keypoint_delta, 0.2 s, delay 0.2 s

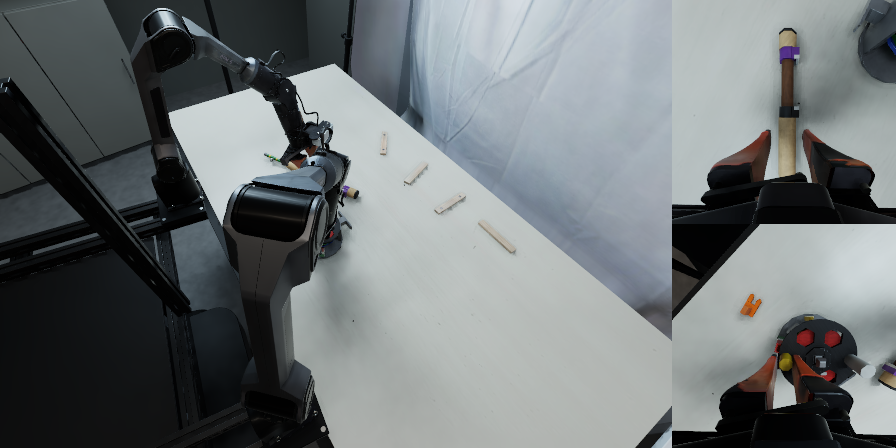R -40 615 434, -15 99 2, 17 1 98, 15. L -66 642 698, 29 94 -16, -52 1 -86, 38. Camera 688, 1 79 61, 100 -1 0

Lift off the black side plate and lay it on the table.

R499487500504500517499499488 L500500500498500496502500504
